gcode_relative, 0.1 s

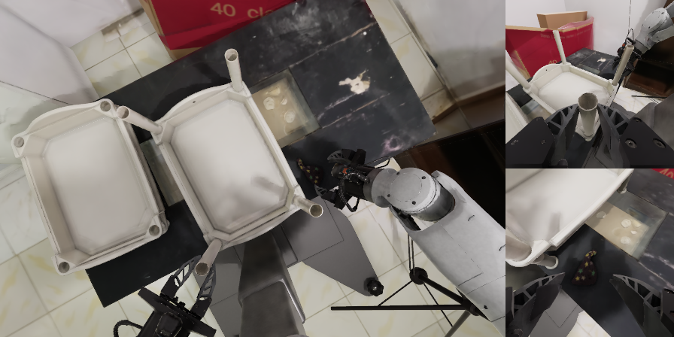R 184 -267 79, 36 32 -88, 66 -75 -1, 78. L 138 75 254, 46 -67 -58, -82 -57 0, 26. Camera 251 -82 767, 4 -2 -100, -42 -91 0

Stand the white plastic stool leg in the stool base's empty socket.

T1 G91 G1 X0.0 Y0.0 Z0.0 A0.0 B0.0 C0.0 S78.6
T2 G91 G1 X0.4 Y-0.3 Z-2.3 A-0.1 B-0.1 C0.0 S0.0
